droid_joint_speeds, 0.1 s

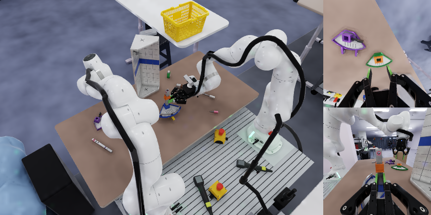R joints 43 12 -19 -144 120 103 -155, 426 -2 117, 16 99 0, 99 -16 2, 18. L joints -17 28 9 -89 -15 112 -61, 652 258 91, -9 -17 -98, 87 -49 1, 56. Camera -274 578 1171, 50 -38 -78, -60 -80 0

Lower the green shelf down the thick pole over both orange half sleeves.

[0.00, 0.00, 0.00, 0.00, 0.00, 0.00, 0.00, 1.00, -0.01, 0.05, 0.00, -0.05, -0.01, 0.09, 0.02, 0.36]
